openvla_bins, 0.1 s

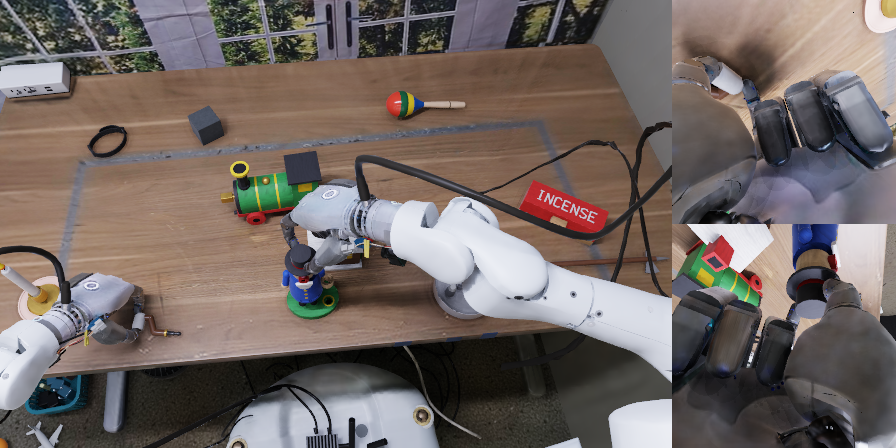R -50 50 775, -22 58 79, 49 76 -42, 29, tips -45 -150 226, -43 -190 227, -17 -148 123, 4 -150 118, 19 -160 112. L -360 177 901, -6 54 84, -13 -84 53, 26, tips -68 142 223, -69 180 224, -34 144 125, -13 145 122, 3 153 113. Camera 879, 0 -50 -86

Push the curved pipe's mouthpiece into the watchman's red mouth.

128 128 128 128 128 128 0 128 128 128 128 128 128 128 128 128 128 128 128 128 128 128 128 127 127 128 128 128 0 128 128 128 128 128 128 128 128 128 128 128 128 128 128 128
